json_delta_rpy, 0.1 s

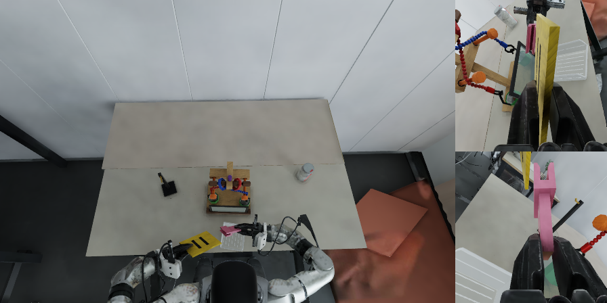R 222 -16 148, 11 99 -2, 78 -7 62, 8. L 141 145 225, 43 -80 -42, -77 -9 -63, 5. Camera 78 22 1104, 44 1 -90, 3 -100 1

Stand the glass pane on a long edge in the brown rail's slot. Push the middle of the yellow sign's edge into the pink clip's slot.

{"right": {"position": {"x": -0.6, "y": 1.7, "z": -0.1}, "rotation": {"roll": -0.4, "pitch": -0.2, "yaw": 1.0}, "grip": 0.00}, "left": {"grip": 0.00}}
